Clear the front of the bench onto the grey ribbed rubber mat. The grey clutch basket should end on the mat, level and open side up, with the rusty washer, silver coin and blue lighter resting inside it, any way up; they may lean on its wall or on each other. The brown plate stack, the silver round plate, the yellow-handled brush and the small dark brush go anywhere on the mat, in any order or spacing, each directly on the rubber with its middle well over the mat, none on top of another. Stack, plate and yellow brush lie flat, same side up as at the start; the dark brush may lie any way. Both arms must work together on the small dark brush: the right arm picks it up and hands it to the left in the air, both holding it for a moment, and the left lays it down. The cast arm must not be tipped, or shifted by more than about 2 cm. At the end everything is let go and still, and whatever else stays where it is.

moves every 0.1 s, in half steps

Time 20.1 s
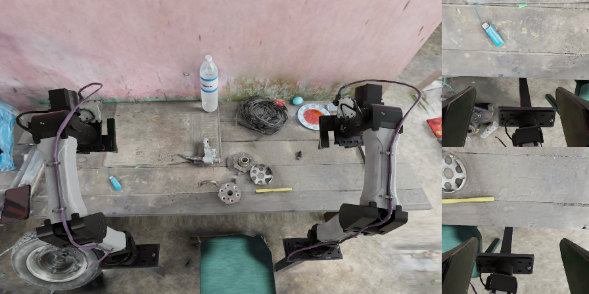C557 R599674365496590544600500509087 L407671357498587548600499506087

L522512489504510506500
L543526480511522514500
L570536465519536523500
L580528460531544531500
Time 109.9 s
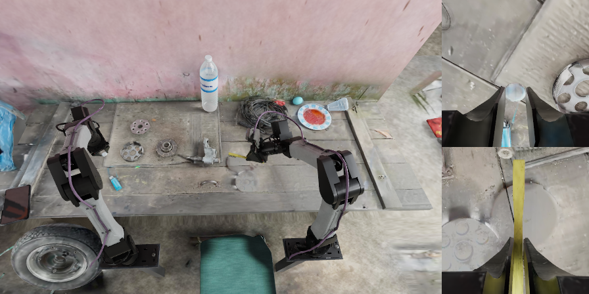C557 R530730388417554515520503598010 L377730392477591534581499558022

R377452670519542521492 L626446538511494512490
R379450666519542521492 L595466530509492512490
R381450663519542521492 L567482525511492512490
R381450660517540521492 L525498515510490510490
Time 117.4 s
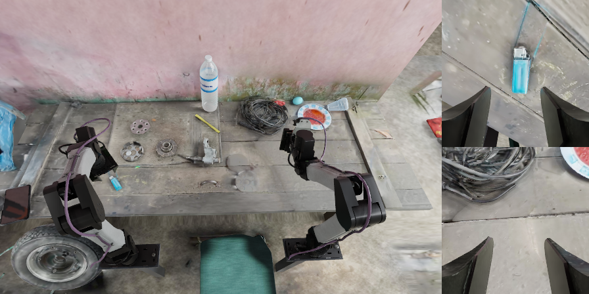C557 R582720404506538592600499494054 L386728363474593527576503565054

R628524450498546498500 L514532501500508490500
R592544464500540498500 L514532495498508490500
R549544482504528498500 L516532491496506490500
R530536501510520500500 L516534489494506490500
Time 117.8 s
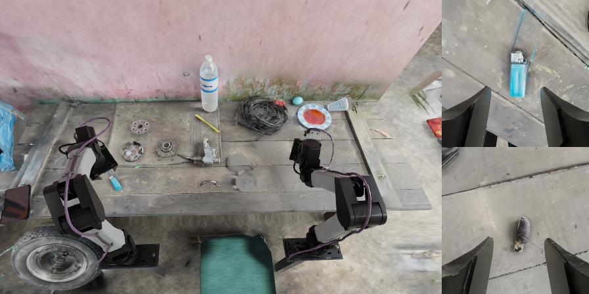C557 R595733396522546586597495477054 L386728364473592529576502565054

R521504511516516501500 L516532489494506490500
R515472517520510501500 L516532489494506490500
R511454520522508503500 L516532489494506490500
R511456518520506501500 L516532489494506490500
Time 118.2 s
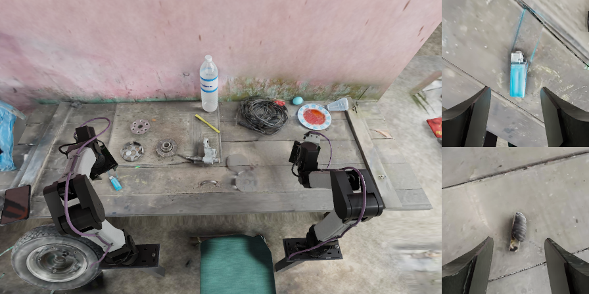C557 R596736396525546585597495474054 L386728364474592529576502565054

R509460514518506501500 L516532489494506490500
R509462512516506501500 L516530489494506490500
R508466510514506501500 L510524494496504492500
R510468510514506501500 L506514496498502494500
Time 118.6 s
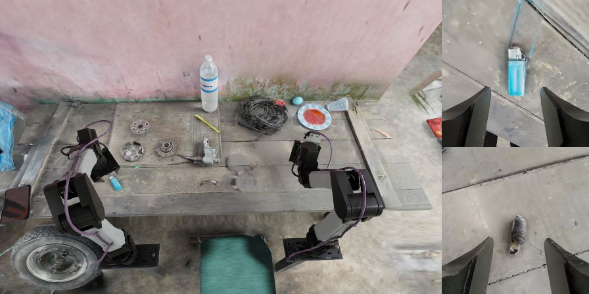C557 R596735396526544586596495474054 L387731363477593527578500563054

R510468510514506501500 L502508498
R510468510514504501500 L502506498
R508468508512504501500 L502506498
R506470508512504501500 L502508498
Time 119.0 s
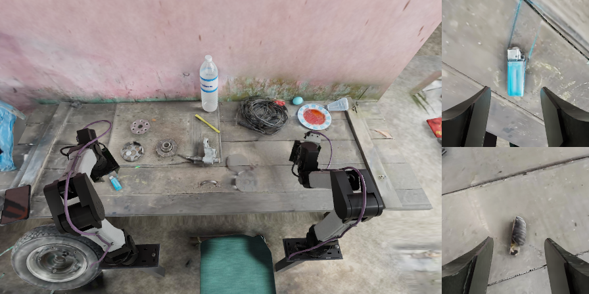C557 R596735396526544586596496474054 L387731363478593528578500563054

R506470508512504501500 L502508498
R508470508512504501500 L502506498
R508470508512504501500 L502508498
R508470508512504501500 L502508496
R506470508512504501500 L502508496
R506470508512504501500 L502508496
R506472508512504501500 L502506496
R508472506510504502500 L502508496
R508472506510504502500 L502506498
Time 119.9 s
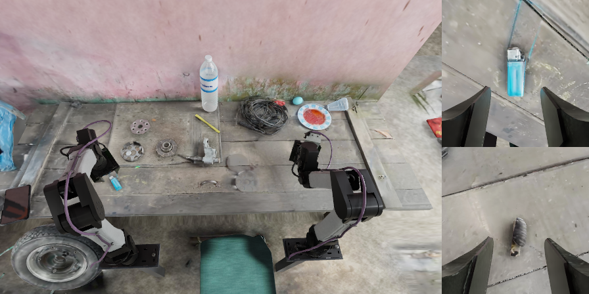C557 R596735397526543586596496473054 L387731363478593528578500563054

R508474506510504502500 L502506498
R508474506510504500500 L502506498
R508474506510504500500 L502506498
R508474506510504500500 L502506498
R506490504510510500500 L506522496
R506506504510518500500 L508540494498502500500
R506522502508520502500 L508550494
R502534502506518502500 L506548500
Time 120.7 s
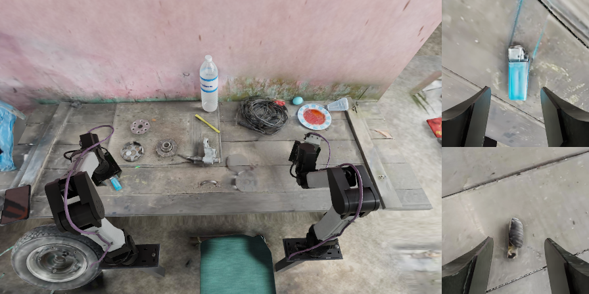C557 R597738397532542585594496467054 L388737361479594526578500563054

R502526502506514502500 L500538508
R502516506508512502500 L498532510
R500508506510508502500 L498526510
R498508506508506502500 L498522508
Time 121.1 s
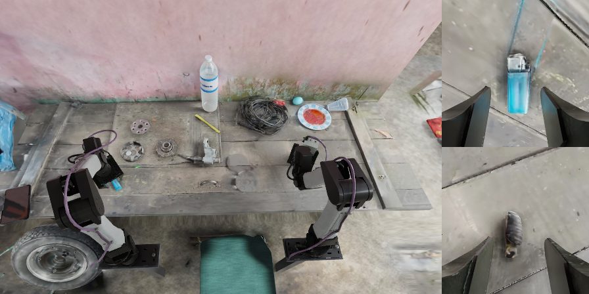C557 R598743397536542584593496462054 L388743361479594526578500563054

R498506504508502500500 L498514508
R498502504506502500500 L500508506
R498506500 L502504504
R498508498
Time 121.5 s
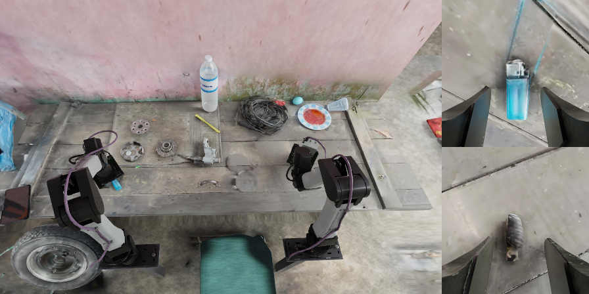C557 R598743397537539584592497461054 L388744362478594528578500563054

R496502498
R496496496
R496496496
R498496496
R498496496
R498496496
R498496496
R498496496
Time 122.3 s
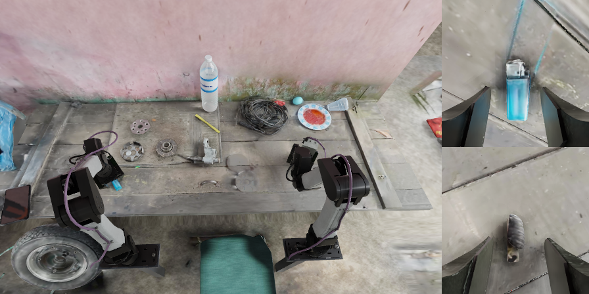C557 R598743398537539585592497461054 L388744362478594527578500563054

R498496496
R498498496
R498498496
R500498498
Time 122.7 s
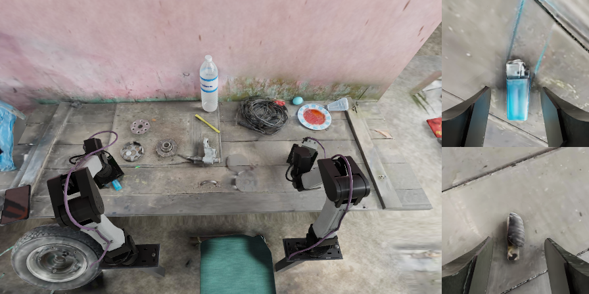C557 R597743397537539584592497461054 L388744362478594527578500563054

hold
R500498500500500500460 L500500500500502500460
R500498500500500500460 L500500500500502500460
R500498500500500500460 L500500500500502500461
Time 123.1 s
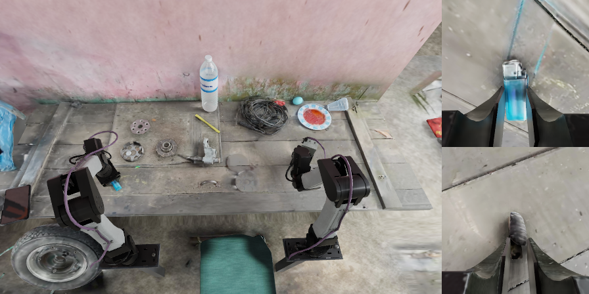C557 R597743397537539584592497461017 L388744362478594527578500562022

R500496500500500500484 L500500500500500500479
R500496500500500500485 L500500500500500500480
R500496500500500500485 L500500500500500500480
R500496500500500500485
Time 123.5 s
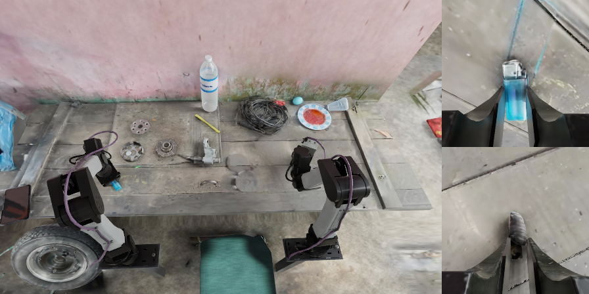C557 R597743397537540584592497461017 L388744362478594527578500562022

hold
hold
hold
R500496502
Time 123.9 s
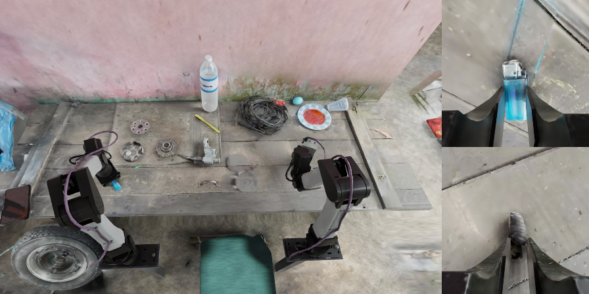C557 R597743397537540584592497461017 L388744362478594527578500562022

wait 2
R500496502
R500496502
hold
R500498502
R500496504
R500498502
hold
R500496504
R500498504
R500498502
R500498502
R500498502
hold
R500498502
R500498502
R500498502
hold
R500498502
hold
R500468502 L500474500
R500440502 L500448498
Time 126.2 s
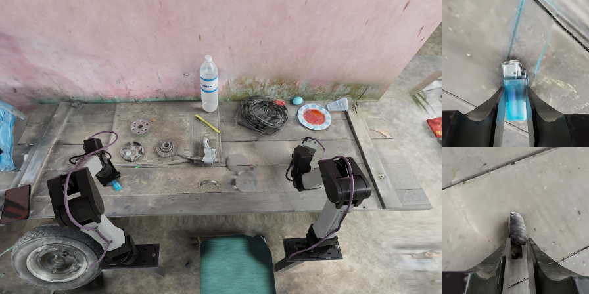C557 R597741396537540584592497461016 L388744361478594527578500562022

R494400502502480500490 L502410506
R488378505500460500490 L505372516
R462382504496438498490 L515362557
R444396499490426496490 L530374585502502500490
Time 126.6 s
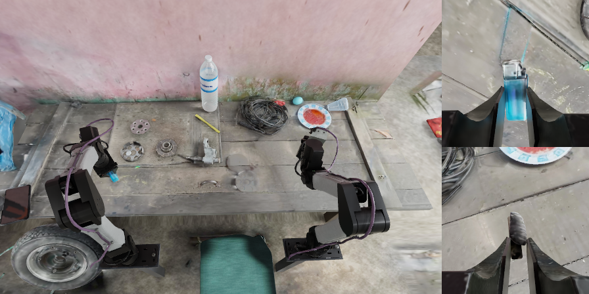C557 R596719398524533591597500474016 L389729369479593530580499560022

R404428492484416495490 L541420606
R377448485482412495490 L543468610490496496490
R357472482484410495490 L537502600486492497490
R345482479486410495490 L528504597488490501490
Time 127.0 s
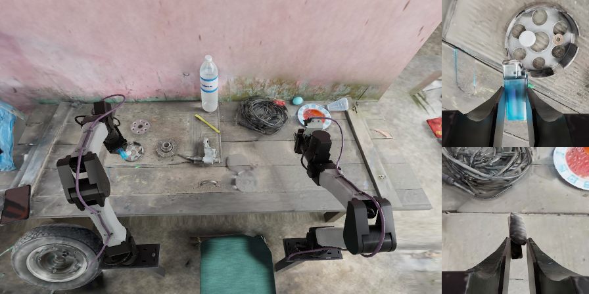C557 R581709398490536593599499511016 L397724392482593532583497556022

R335492477490410496490 L515512575492488502490
R335492479494410498490 L507524556494488504490
R337500481496412498490 L497538522494488504490
R339510483496412498490 L488544509494490504490
